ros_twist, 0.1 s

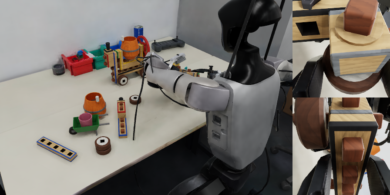R 273 -99 130, 66 75 4, 27 -29 92, 31. L 256 -55 115, -61 -60 -51, -79 48 38, 51. Camera -325 574 625, 67 -49 -57, -59 -81 0

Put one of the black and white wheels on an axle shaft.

right_twist: {linear: {x: 0.002, y: -0.002, z: 0.007}, angular: {x: 0.00, y: -0.01, z: -0.02}}
right_gripper: {position: 0.000}
left_twist: {linear: {x: 0.000, y: 0.000, z: 0.000}, angular: {x: 0.08, y: -0.14, z: -0.05}}
left_gripper: {position: 0.010}
